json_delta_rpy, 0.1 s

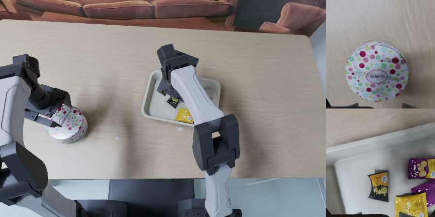R 432 -93 84, 29 -15 -94, -43 -90 1, 62. L 338 289 133, 4 7 -100, 95 -32 1, 73. Camera 51 -35 838, 41 -2 -91, -1 -100 2

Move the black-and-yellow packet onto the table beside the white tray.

{"right": {"position": {"x": -0.1, "y": 0.1, "z": 1.0}, "rotation": {"roll": 0.0, "pitch": -0.2, "yaw": 0.1}, "grip": 0.85}, "left": {"position": {"x": 0.2, "y": -0.4, "z": 0.0}}}
